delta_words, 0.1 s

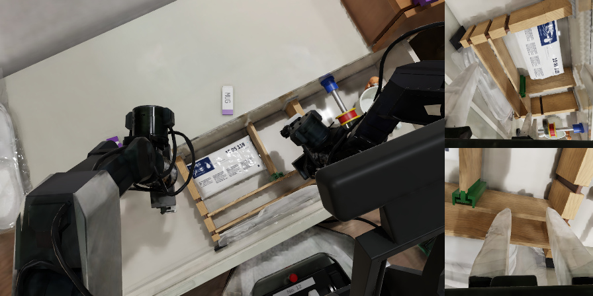R 201 836 136, -9 99 14, 78 -2 63, 34. L -104 717 67, 8 100 0, -14 1 99, 98. Camera 762, 0 98 19, 100 0 0

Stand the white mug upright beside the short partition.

R right 30 up 17 away 17 tipaway 2 ccw 4 open 1 L left 30 up 7 near 2 tipaway 2 cw 5 tipleft 3 open 1
